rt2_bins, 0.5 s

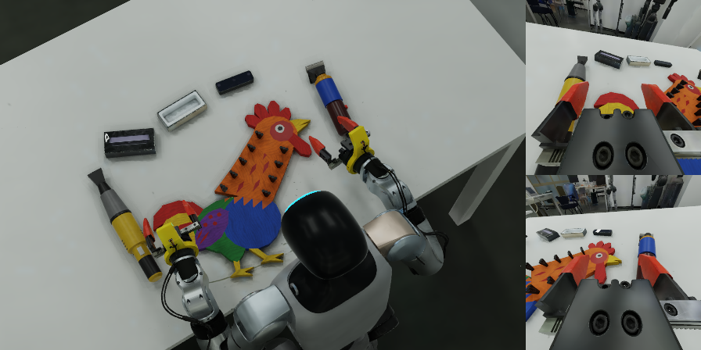R 298 -210 92, 97 13 -21, 11 -99 -8, 76. L 309 179 100, 95 -16 -25, -12 -98 17, 81. Camera -291 317 1672, 33 -21 -92, -53 -85 0

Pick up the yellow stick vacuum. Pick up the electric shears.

0 139 98 121 116 165 96 61 139 163 125 152 187 139 36
